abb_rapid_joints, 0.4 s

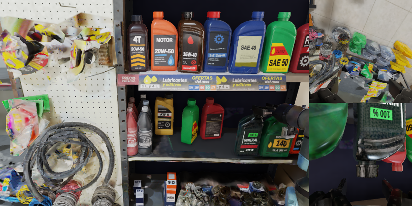R joints 41 -69 142 -237 -47 -11, 551 -630 240, 98 -7 -20, 7 100 0, 66. L joints 73 -127 112 -104 -83 -14, 375 536 426, 48 -1 -88, 1 100 -1, 88. Camera -100 78 614, 87 -30 -39, -33 -95 0
T_ROB_R: MoveAbsJ [40.8,-69.4,142.5,-237.2,-46.6,-10.9], vmax, fine, tool0;
T_ROB_R: g_MoveTo 66.2;
T_ROB_L: MoveAbsJ [72.7,-126.6,111.7,-103.6,-82.9,-14.3], vmax, fine, tool0;
T_ROB_L: g_MoveTo 87.6;

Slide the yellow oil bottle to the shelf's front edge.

T_ROB_R: MoveAbsJ [52.9,-67.6,142.8,-248.1,-75.7,-1.4], vmax, fine, tool0;
T_ROB_R: g_MoveTo 66.3;
